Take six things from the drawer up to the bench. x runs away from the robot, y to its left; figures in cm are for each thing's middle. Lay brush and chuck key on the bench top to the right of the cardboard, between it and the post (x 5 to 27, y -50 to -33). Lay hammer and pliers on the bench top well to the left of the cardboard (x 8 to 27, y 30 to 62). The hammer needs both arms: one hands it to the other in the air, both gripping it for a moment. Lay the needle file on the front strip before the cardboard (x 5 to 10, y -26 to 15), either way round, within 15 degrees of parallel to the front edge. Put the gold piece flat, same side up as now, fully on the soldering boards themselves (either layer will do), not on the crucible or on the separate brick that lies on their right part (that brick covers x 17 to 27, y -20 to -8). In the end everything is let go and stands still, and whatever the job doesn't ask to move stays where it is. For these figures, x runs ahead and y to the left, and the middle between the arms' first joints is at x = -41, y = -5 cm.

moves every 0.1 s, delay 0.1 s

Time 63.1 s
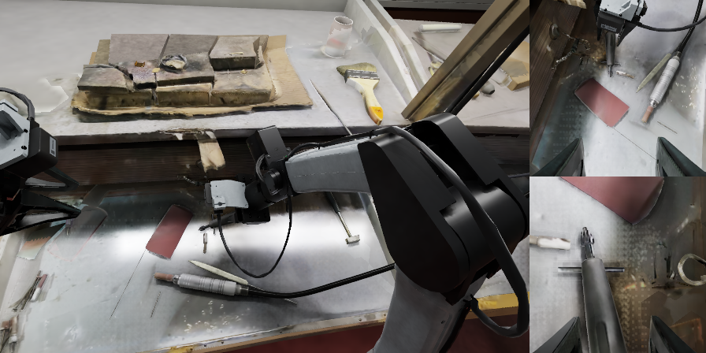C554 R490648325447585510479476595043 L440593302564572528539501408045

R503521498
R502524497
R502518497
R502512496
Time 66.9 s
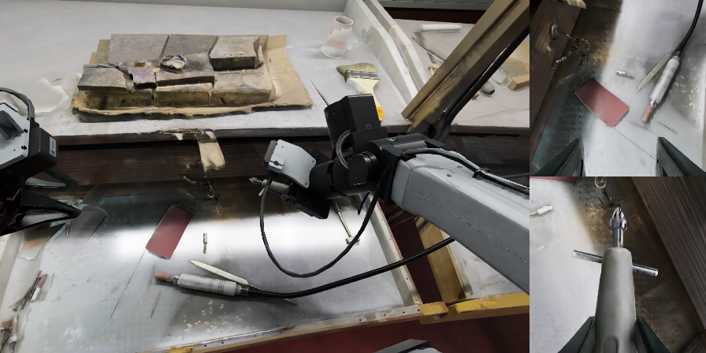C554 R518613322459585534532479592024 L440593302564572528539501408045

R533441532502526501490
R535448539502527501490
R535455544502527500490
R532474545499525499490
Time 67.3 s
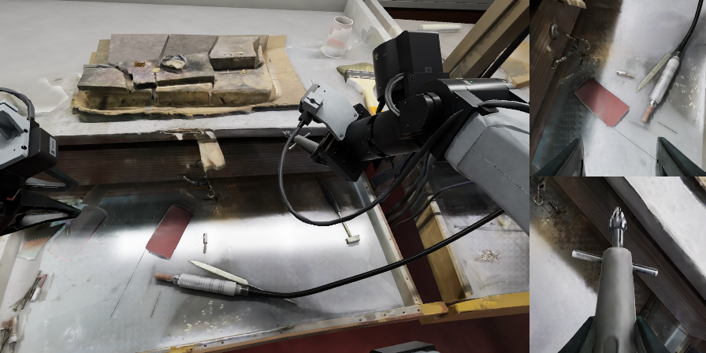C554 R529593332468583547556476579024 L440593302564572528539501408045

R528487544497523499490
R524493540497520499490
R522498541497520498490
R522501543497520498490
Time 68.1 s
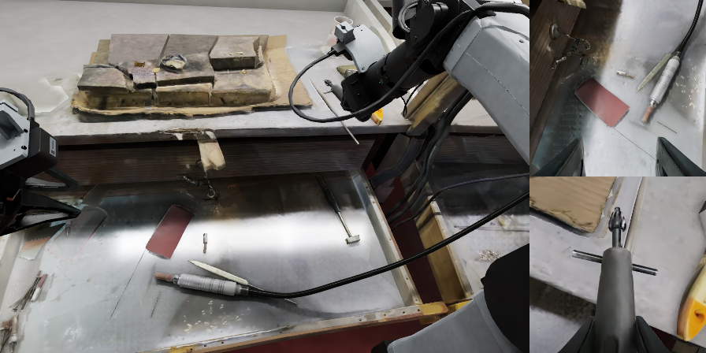C554 R544587357490585552583478552024 L440593302564572528539501408045

R516515530496514498490
R513517524497512498490
R511517521498510498490
R510519521498509498490
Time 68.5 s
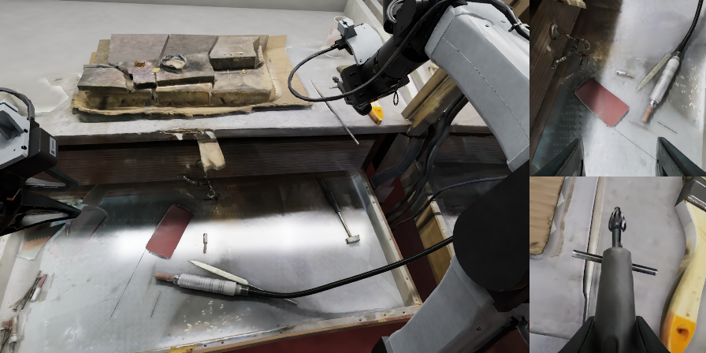C554 R549591366498587549588478541024 L440593302564572528539501408045

R509520520498507498490
R508517518498506499490
R507513517499505499490
R506511517500505499490
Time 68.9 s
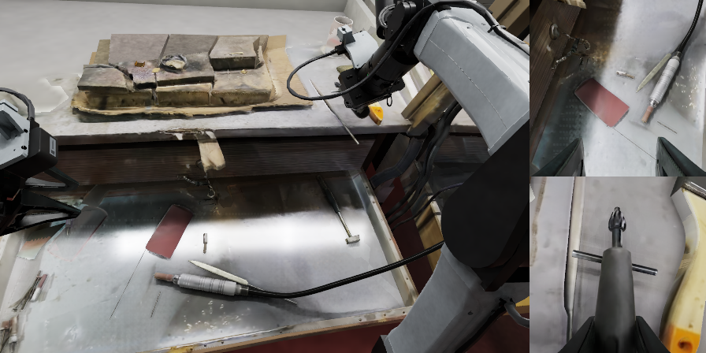C554 R551596369502589546591479537024 L440593302564572528539501408045

R505512515500505498490
R505512515499504498490
R505513516499504498490
R504511514500503499490
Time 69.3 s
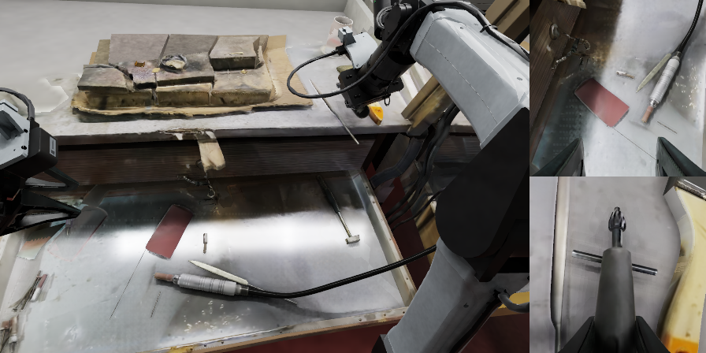C554 R552597371504589546592479534024 L440593302564572528539501408045

R504510511
R503508510
R502508510
R502508510
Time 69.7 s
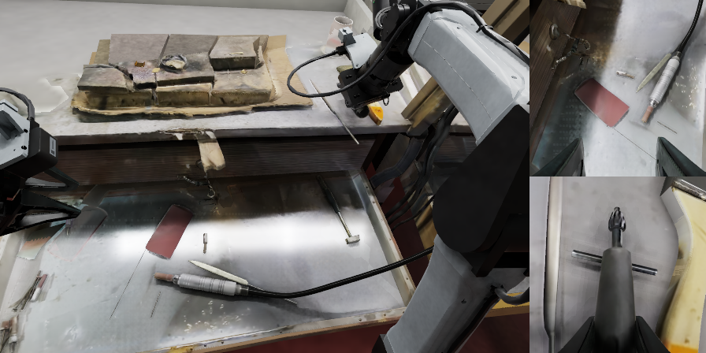C554 R552598371504589546592479533024 L440593302564572528539501408045

R502508510
R502507507
R501503505
R501499503
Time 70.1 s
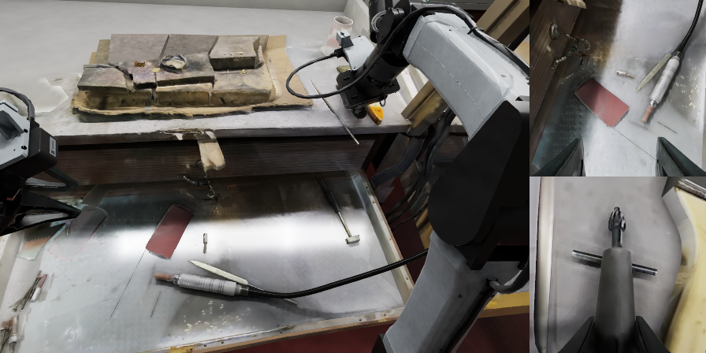C554 R553601373505589545592479532024 L440593302564572528539501408045

R500498502
hold
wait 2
R500500500500500500515
R500500500500500500515
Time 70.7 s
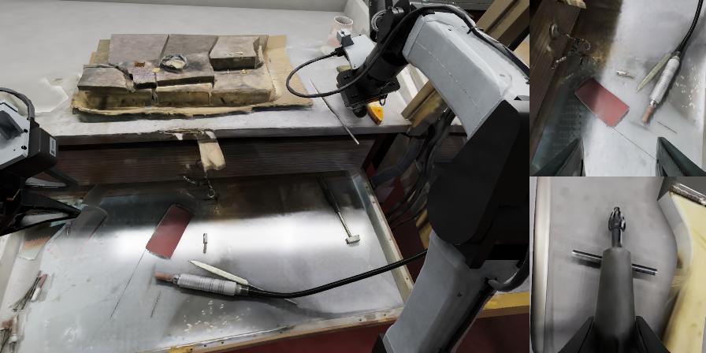C554 R553600374506589546592478531025 L440593302564572528539501408045

R500500500500500500513
hold
hold
hold
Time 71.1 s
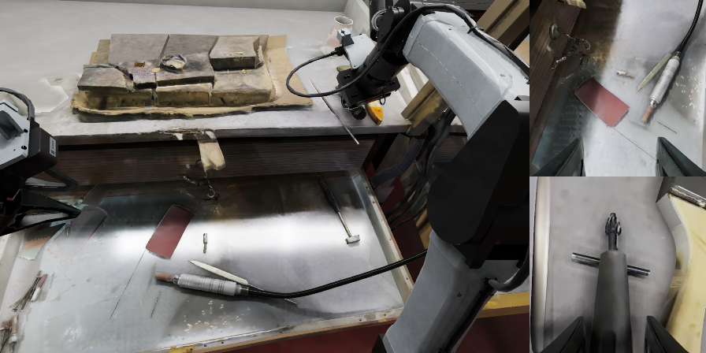C554 R553600374506589546592478531038 L440593302564572528539501408045

R499490498
R499480497499499500500
R495461488498495501500
R491449481498490501500
R483461473499485502500
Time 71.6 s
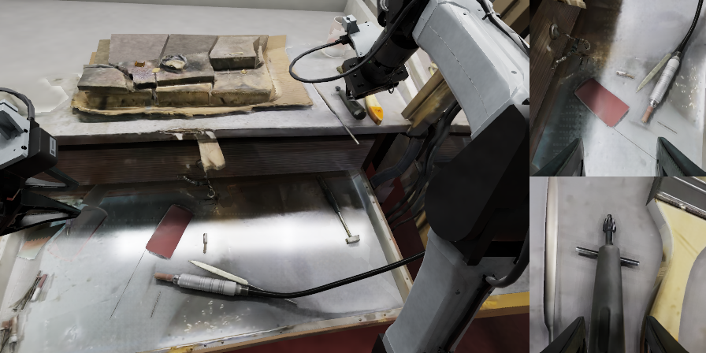C554 R553591371506590544592478532038 L440593302564572528539501408045

R476480470500482503500
R470495460497480503500
R475492466498483503500
R470495468500483503495
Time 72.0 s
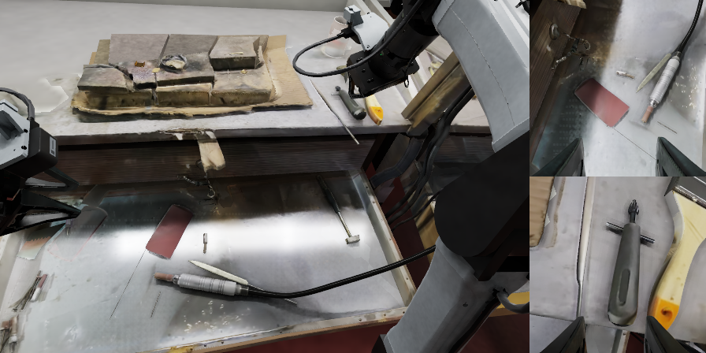C554 R549586363500591542588481543038 L440593302564572528539501408045

R469504465499483503495
R465512460498483503500
R471507467499485503500
R472509468499486503500
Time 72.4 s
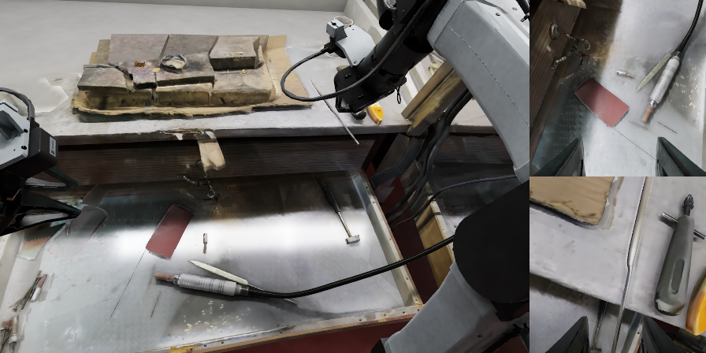C554 R541589355493591540582483554034 L440593302564572528539501408045

R471513468499486503500
R467519464498485502500
R472513470498488502500
R473514470498488502492
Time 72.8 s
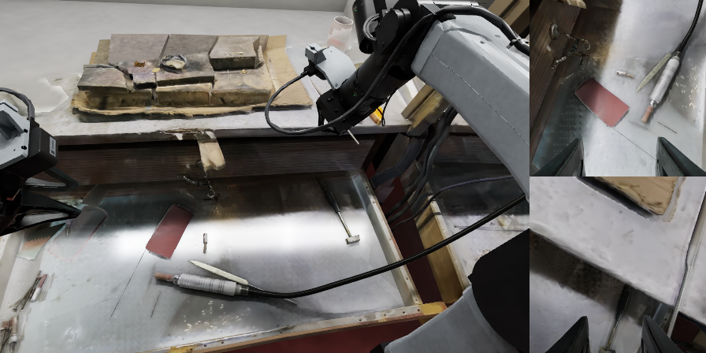C554 R533594347488592537576485563034 L440593302564572528539501408045

R473516470499488503492
R469521465498487503500
R475515470498489503500
R475516470497489502500
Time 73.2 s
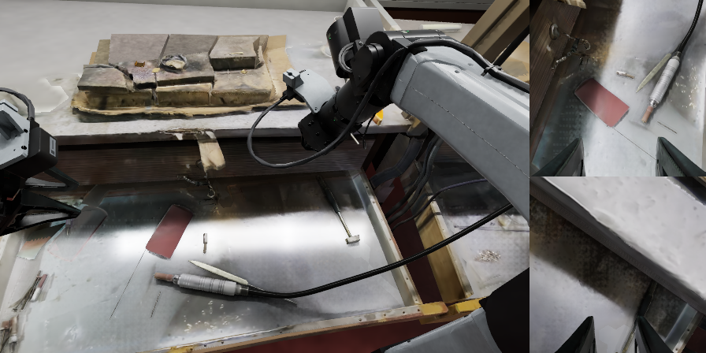C554 R526601340484592535570486570026 L440593302564572528539501408045

R474518469498488502500
R471522465498487503500
R477517470498489503500
R478516470497490502500
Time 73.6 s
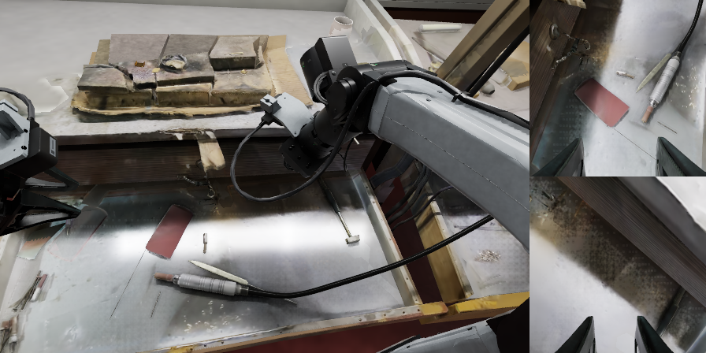C554 R518608333480593531563488576026 L440593302564572528539501408045

R475518469497489502500
R472523464497488502500
R479518469497490503500
R480517469496491503500
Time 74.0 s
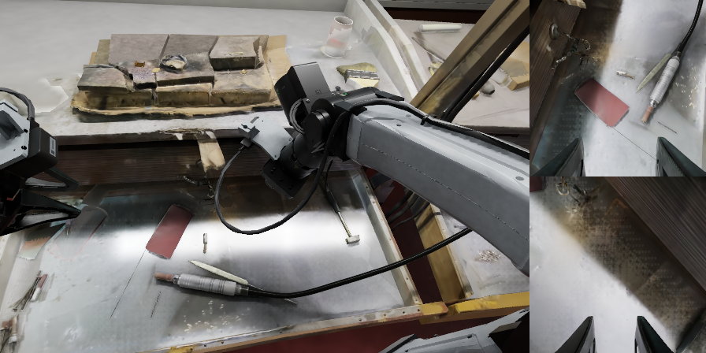C554 R510616326477594527555489583026 L440593302564572528539501408045

R477518469497490503500
R473523464496489503500
R480519469495491502500
R481521470494491501500
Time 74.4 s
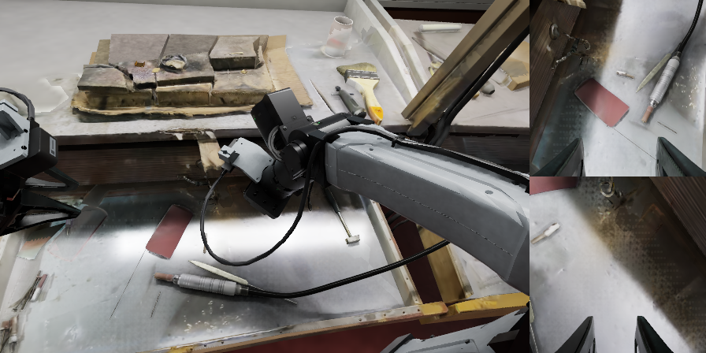C554 R503622320474594524547491588026 L440593302564572528539501408045

R478525471495490501500
R475534465493488500500
R483532468492491499500
R483531470492491499500
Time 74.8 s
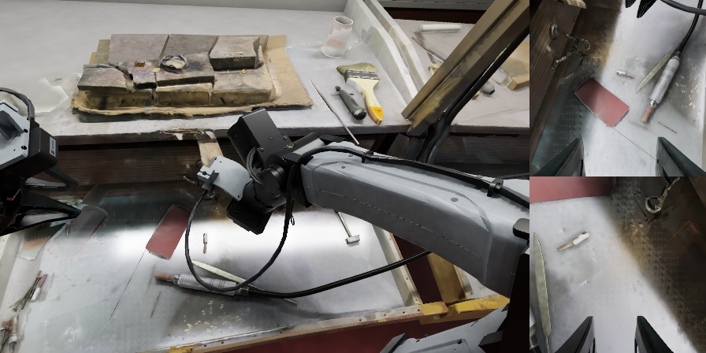C554 R495628314471594520539492592026 L440593302564572528539501408045

R480532471492491500500
R477535467492489499500
R484531469492491498500
R487527472492492499500
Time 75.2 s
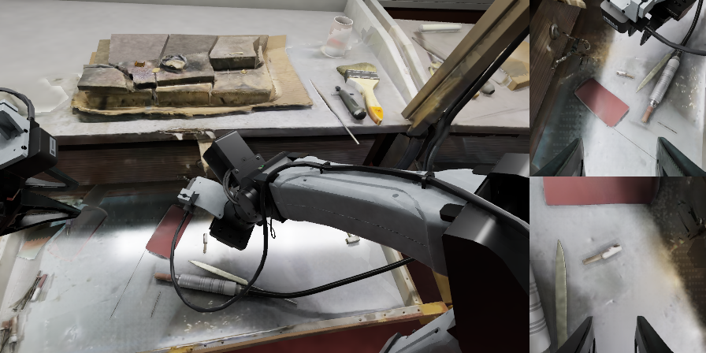C554 R488636309470594514530495595026 L440593302564572528539501408045

R489523476493493499500
R490523476493493499500
R491519477494493499500
R492515479495494500500
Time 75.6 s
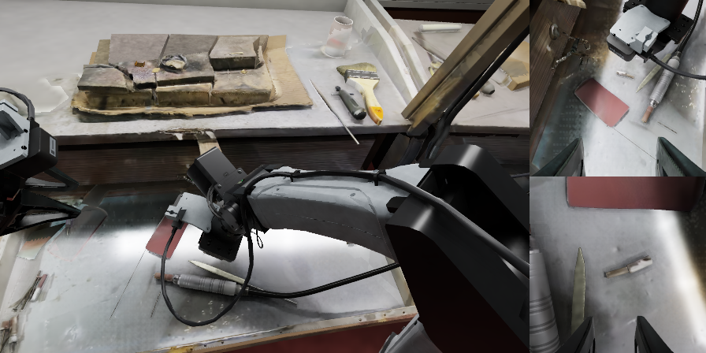C554 R483642305471595510525498597026 L440593302564572528539501408045

R494513481495495500500
R495512483495496500500
R496512483495496500500
R495511483495496500500
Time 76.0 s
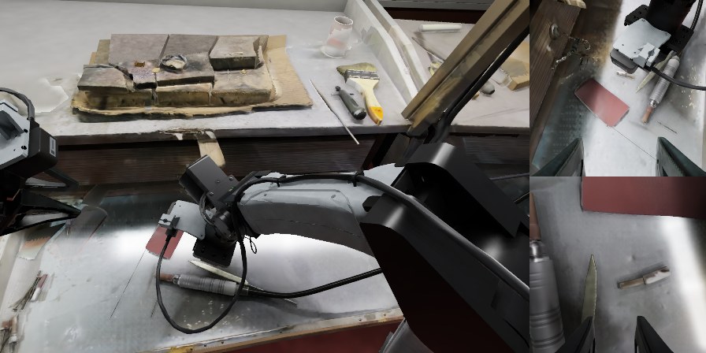C554 R481645303471595508522499598026 L440593302564572528539501408045

R495510483495495500500
R496509485496496500500
R496506487497497500500
R497504489497497501500
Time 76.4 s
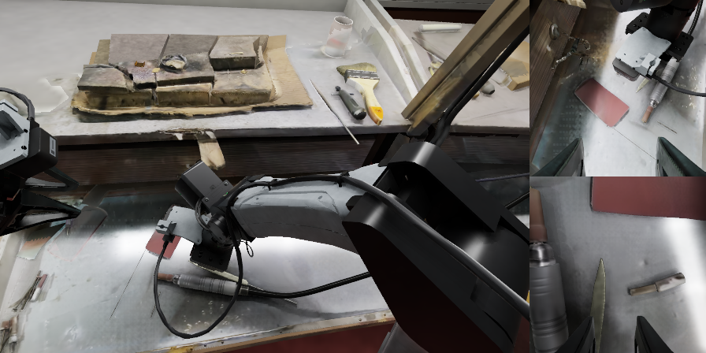C554 R480647301471596506520500598026 L440593302564572528539501408045

R499503489497497500500
R500503490497498500500
R500503490497498500500
R500503490497498500500
R500503491497498500500
